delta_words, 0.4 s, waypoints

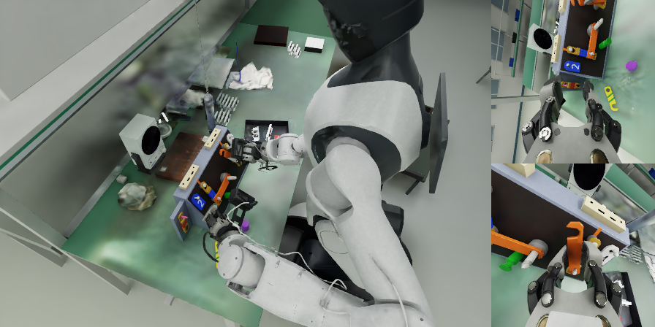R -62 824 691, -88 40 24, 7 -40 91, 25. L -90 746 391, -34 49 80, 74 67 -9, 36. Camera 995, 0 79 62, 100 0 0

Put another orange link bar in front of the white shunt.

R down 13 near 21 tipaway 17 ccw 10 tipright 6 close 25 L right 0 tipaway 0 open 1
